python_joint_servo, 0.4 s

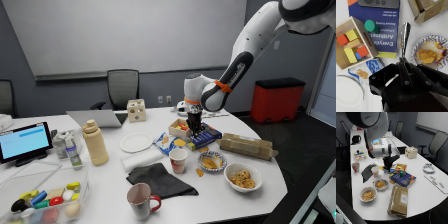R joints -25 38 31 -117 -47 146 -46, 588 63 122, 7 -11 -99, -100 5 -8, 7. Camera 18 590 630, 77 -48 -42, -56 -83 -7
arm.servo_j([-0.430, 0.661, 0.548, -2.041, -0.827, 2.553, -0.804])
arm.gripper.move(0.007)

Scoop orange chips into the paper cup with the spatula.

arm.servo_j([-0.441, 0.589, 0.569, -2.142, -0.832, 2.588, -0.780])
arm.gripper.move(0.000)
